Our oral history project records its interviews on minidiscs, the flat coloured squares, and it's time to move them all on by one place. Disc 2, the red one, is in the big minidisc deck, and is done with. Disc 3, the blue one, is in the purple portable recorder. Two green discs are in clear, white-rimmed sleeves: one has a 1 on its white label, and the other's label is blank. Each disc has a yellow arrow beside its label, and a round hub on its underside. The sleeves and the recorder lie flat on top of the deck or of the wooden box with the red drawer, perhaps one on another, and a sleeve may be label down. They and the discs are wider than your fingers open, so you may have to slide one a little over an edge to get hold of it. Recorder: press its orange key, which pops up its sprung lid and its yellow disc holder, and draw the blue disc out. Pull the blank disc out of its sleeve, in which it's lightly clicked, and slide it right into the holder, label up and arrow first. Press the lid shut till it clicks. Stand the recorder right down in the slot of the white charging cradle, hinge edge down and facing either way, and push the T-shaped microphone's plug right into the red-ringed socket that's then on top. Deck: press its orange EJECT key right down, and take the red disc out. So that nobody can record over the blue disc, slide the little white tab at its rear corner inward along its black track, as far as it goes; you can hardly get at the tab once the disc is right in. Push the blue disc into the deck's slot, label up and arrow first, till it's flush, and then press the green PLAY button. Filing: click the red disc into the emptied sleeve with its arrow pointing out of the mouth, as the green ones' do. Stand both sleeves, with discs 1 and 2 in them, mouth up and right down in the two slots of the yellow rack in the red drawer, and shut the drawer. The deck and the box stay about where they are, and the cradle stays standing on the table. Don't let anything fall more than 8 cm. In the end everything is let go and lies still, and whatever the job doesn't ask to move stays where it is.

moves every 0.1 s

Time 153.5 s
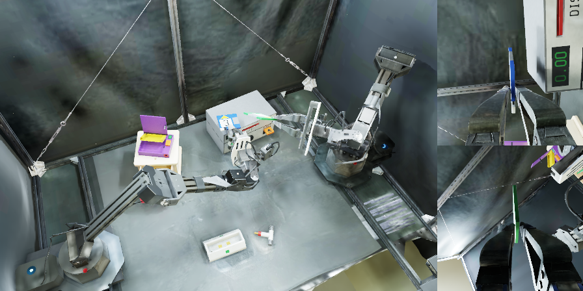C552 R539684416409510540481577439005 L509728446475501597495600498004

L497498503
L497494503
L497491503502499498497
L497490503502499498497
L497490503502499498497
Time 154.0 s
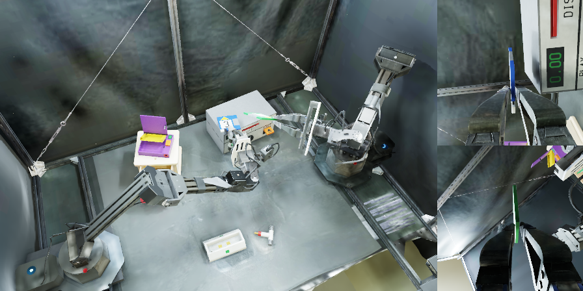C552 R539684416409510540481577439005 L509729446475501597495600498004

L496490503502499498497
L497490503
L496491503
L496490503
L496490503
L496490503
L496490503
L497491502
L498491501
L499493500
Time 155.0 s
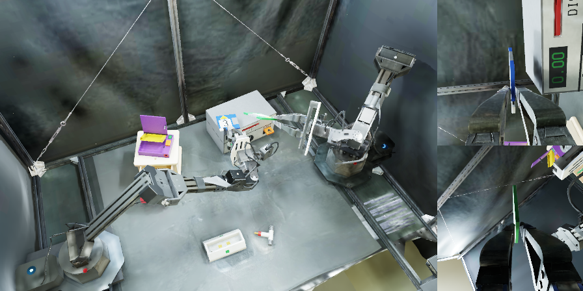C552 R539684416409510540481577439005 L509728447474500597495600499004

L500493500
L500493500
L500493499
L500493500
L500492500
L500492500
L500492500
L500492500
L500493500
L500494500
L500496500
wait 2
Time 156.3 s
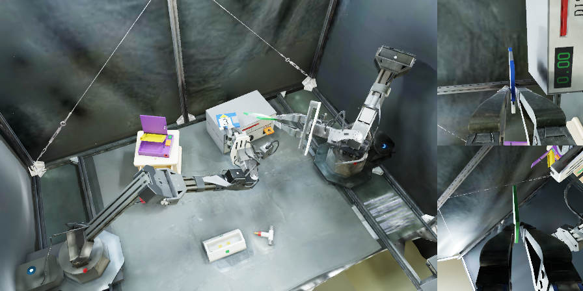C552 R539684416409510540481577439005 L509727447474500597496600499004

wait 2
L500509498500499499497
L501515497500498498497
L501515497499497498497
L502520496499497499497
L502522496
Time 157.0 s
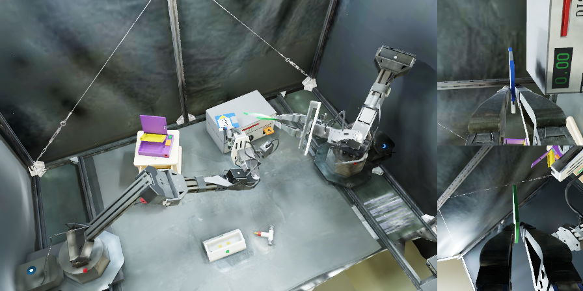C552 R539684416409510540481577439005 L508728447471500596500600500004

L502523496498499500497
L503522496498499500497
L504520495
L504519495
L504519495
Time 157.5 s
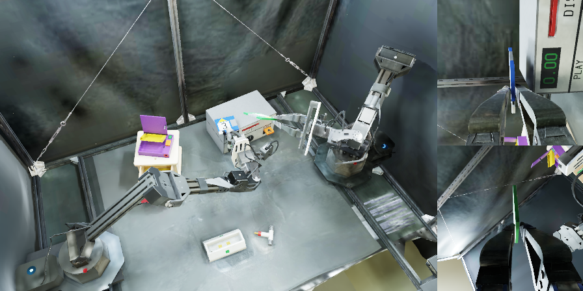C552 R539684416409510540481577439005 L508732446469501595502600499004

L504519495
L504517495
L504514495
L503513495
L504512495
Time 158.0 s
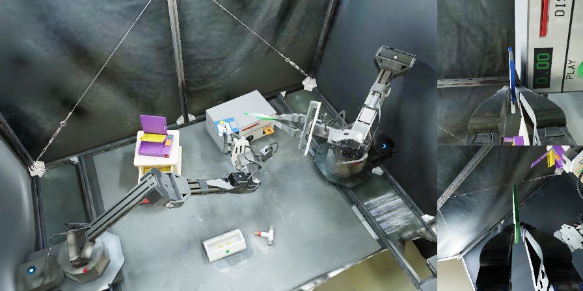C552 R539684416409510540481577439005 L508734446469501595502600499004

L503509496
L503508496
L503507497
L502508497
L502507497
L502507497
L502507497
L502507497
L502506497
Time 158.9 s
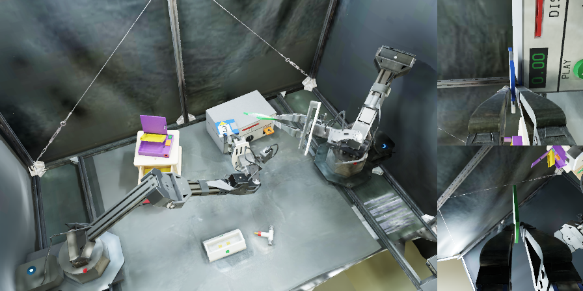C552 R539684416409510540481577439005 L508736446470502595501600499004

L502503498
L502502498
L500501500
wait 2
L500502500
L500504500
L500504500
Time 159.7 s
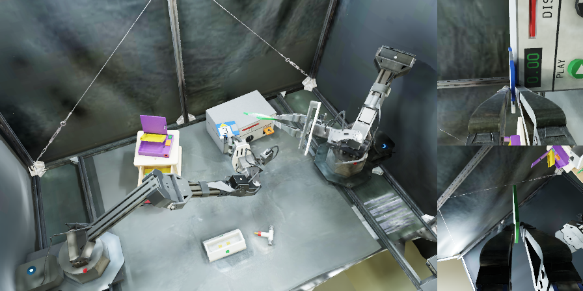C552 R539684416409510540481577439005 L509737445470502595501600498004

L500504499
L500504499501500500497
L500504499
L500503499
L501502499
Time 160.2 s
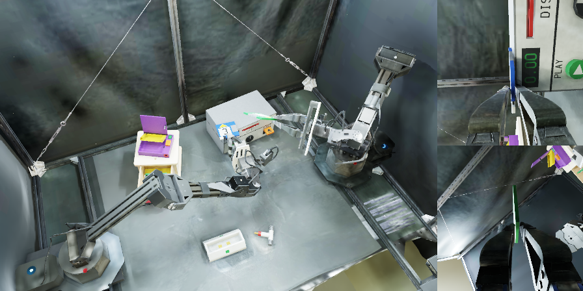C552 R539684416409510540481577439005 L509738445470501595501600500004

L500503499
L500503499
L500503499500500500514
L500503499500500500514
L500502499500500500510
L500502499
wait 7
R492497500501492500497 L502500493
